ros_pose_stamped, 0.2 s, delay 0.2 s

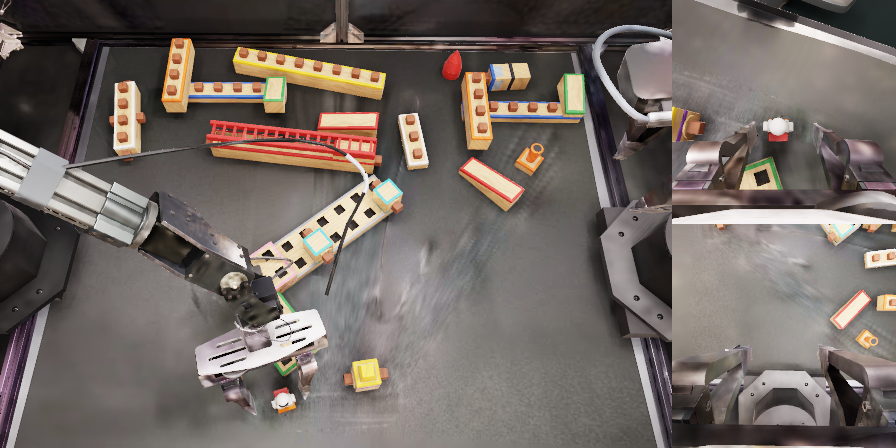R -4 -278 287, -1 31 -95, 100 2 -1, 54. L -178 75 26, -47 -14 -87, -33 94 3, 57. Camera -254 2 729, 41 0 -91, 1 -100 0
right_pose: {position: {x: -0.0039, y: -0.2777, z: 0.2873}, orientation: {x: -0.693, y: -0.704, z: -0.105, w: 0.113}}
right_gripper: {position: 0.0540}
left_pose: {position: {x: -0.1781, y: 0.0746, z: 0.0262}, orientation: {x: 0.168, y: -0.952, z: 0.029, w: 0.253}}
left_gripper: {position: 0.0569}

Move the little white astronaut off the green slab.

right_pose: {position: {x: -0.0037, y: -0.2779, z: 0.2874}, orientation: {x: -0.693, y: -0.704, z: -0.105, w: 0.113}}
right_gripper: {position: 0.0535}
left_pose: {position: {x: -0.1795, y: 0.0685, z: 0.0300}, orientation: {x: 0.161, y: -0.952, z: 0.040, w: 0.256}}
left_gripper: {position: 0.0559}
